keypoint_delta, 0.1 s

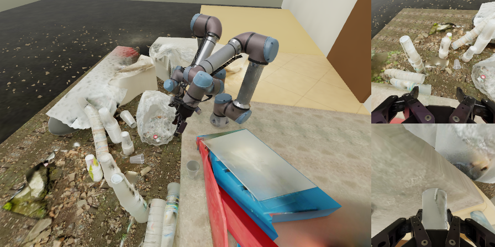R 56 942 1267, 59 70 40, -56 0 83, 60. L -56 686 664, -44 89 -14, -10 11 99, 88. Camera 1171, 0 69 72, 100 0 0

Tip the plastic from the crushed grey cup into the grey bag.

R499496501478500532522500466 L500500500501499496500500505
